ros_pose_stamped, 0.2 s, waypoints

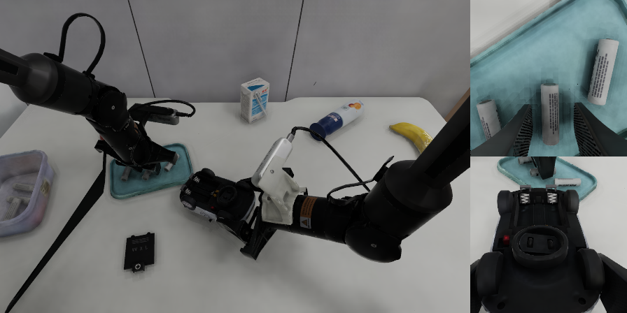R 243 -24 68, 45 75 -49, 87 -48 8, 80. L 365 168 23, 22 -5 -97, -22 -98 0, 33. Camera 3 -15 465, 66 -2 -75, -2 -100 1
right_pose: {position: {x: 0.2428, y: -0.0242, z: 0.0677}, orientation: {x: -0.732, y: -0.456, z: -0.452, w: 0.228}}
right_gripper: {position: 0.0797}
left_pose: {position: {x: 0.3652, y: 0.1682, z: 0.0229}, orientation: {x: 0.987, y: -0.109, z: 0.115, w: 0.015}}
left_gripper: {position: 0.0329}

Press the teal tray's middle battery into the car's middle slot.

right_pose: {position: {x: 0.2426, y: -0.0240, z: 0.0678}, orientation: {x: -0.732, y: -0.456, z: -0.452, w: 0.228}}
right_gripper: {position: 0.0385}
left_pose: {position: {x: 0.3605, y: 0.1712, z: 0.0197}, orientation: {x: 0.988, y: -0.108, z: 0.108, w: 0.013}}
left_gripper: {position: 0.0333}
